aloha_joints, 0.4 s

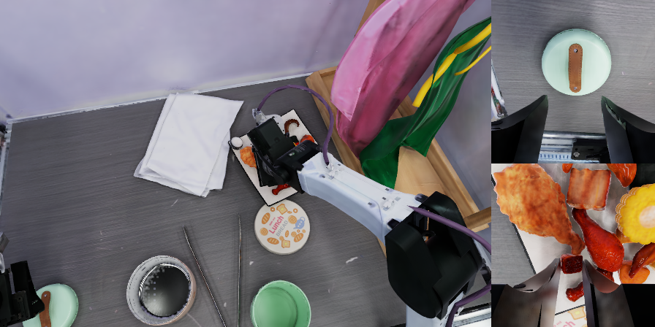R joints 24 121 89 -31 11 20, 441 -132 37, 48 0 -88, 2 -100 1, 25. L joints 25 83 61 -52 7 22, 249 418 102, 29 1 -96, 5 -100 1, 57. Camera 147 2 769, 42 -10 -90, -22 -98 0
[0.442, 1.455, 1.066, -0.912, 0.116, 0.377, 0.65, 0.418, 2.107, 1.545, -0.541, 0.196, 0.354, 0.28]

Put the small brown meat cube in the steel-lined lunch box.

[0.442, 1.455, 1.066, -0.909, 0.116, 0.377, 0.66, 0.422, 2.050, 1.640, -0.694, 0.193, 0.351, 0.00]
